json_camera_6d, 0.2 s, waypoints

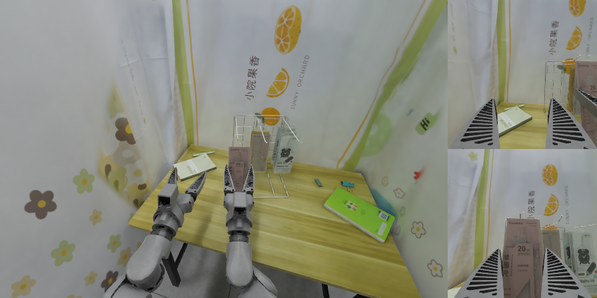R 57 74 698, 5 -76 65, 100 2 -5, 84. L -128 89 687, 15 -57 81, 99 9 -12, 105. Base. Camera 673, 0 -82 -58
{"right": {"position": [0.057, 0.074, 0.698], "rotation": [-0.021, -0.650, -0.760, 0.999, 0.024, -0.048], "gripper": 0.084}, "left": {"position": [-0.128, 0.089, 0.687], "rotation": [0.004, -0.814, -0.580, 0.988, 0.092, -0.123], "gripper": 0.105}, "base": [0.000, 0.000, 0.000]}

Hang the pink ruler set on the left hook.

{"right": {"position": [0.058, 0.068, 0.701], "rotation": [-0.025, -0.645, -0.764, 0.998, 0.022, -0.051], "gripper": 0.079}, "left": {"position": [-0.129, 0.089, 0.687], "rotation": [0.005, -0.814, -0.581, 0.988, 0.093, -0.122], "gripper": 0.106}, "base": [0.000, 0.000, 0.000]}
